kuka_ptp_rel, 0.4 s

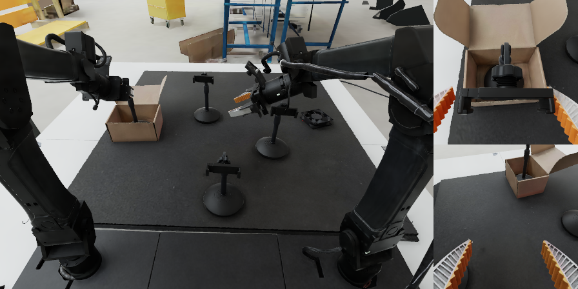R joints 21 95 70 -27 -49 -42, 356 -45 222, 19 84 -51, 97 -23 -2, 70. L joints 10 90 64 -14 7 5, 449 329 202, 75 -2 -66, -1 -100 1, 89. Camera -207 -4 561, 76 2 -65, 2 -100 0

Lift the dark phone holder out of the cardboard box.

R: GRIP(69.7)
L: PTP_REL {A1 -0.08, A2 0.04, A3 -0.09, A4 0.10, A5 -0.05, A6 -0.02}
L: GRIP(90.4)
